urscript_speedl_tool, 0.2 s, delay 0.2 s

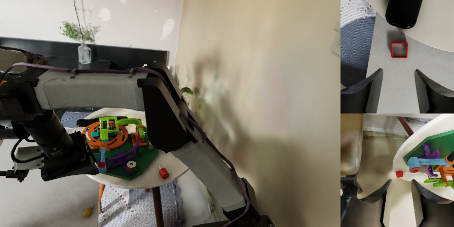R -145 446 415, 20 96 20, -38 -11 92, 30. L -345 535 683, 44 87 23, 44 1 -90, 51. Camera 560, 6 55 83, 99 -11 0

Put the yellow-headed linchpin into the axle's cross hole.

speedl(in_tool([0.073, -0.017, 0.021, -0.25, -0.10, -0.66]), a=5) # right
rq_move(164) # right
speedl(in_tool([0.000, 0.000, 0.000, 0.00, 0.00, 0.00]), a=5) # left
rq_move(103) # left
